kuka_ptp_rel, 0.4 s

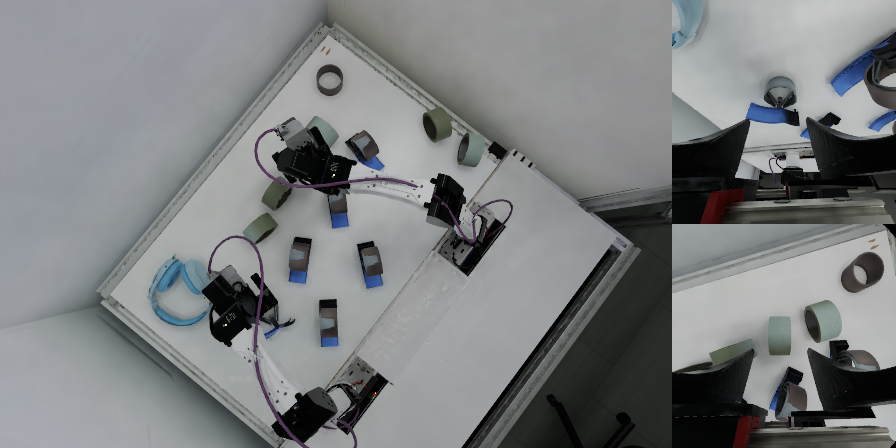R joints 21 124 112 -39 27 30, 524 -155 155, 68 -21 -70, -29 -96 1, 87. L joints -10 111 94 -66 -3 6, 360 258 117, 12 2 -99, -26 -96 -5, 89. Camera 292 -6 1184, 4 -6 -100, -78 -62 1

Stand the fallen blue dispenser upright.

R: GRIP(86.5)
L: PTP_REL {A1 -0.24, A2 6.04, A3 4.21, A4 -3.82, A5 0.01, A6 2.32}
L: GRIP(89.7)
